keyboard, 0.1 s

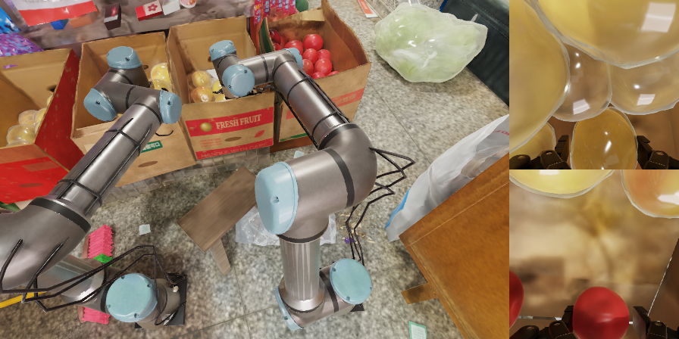R -33 755 620, 22 95 -21, 92 -13 37, 66. L -348 730 594, -1 100 -2, 100 2 8, 73. Camera 795, -1 85 52, 100 2 0

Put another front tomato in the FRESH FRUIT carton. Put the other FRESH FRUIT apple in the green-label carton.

R> a1 r6 w1 L> r6 x1
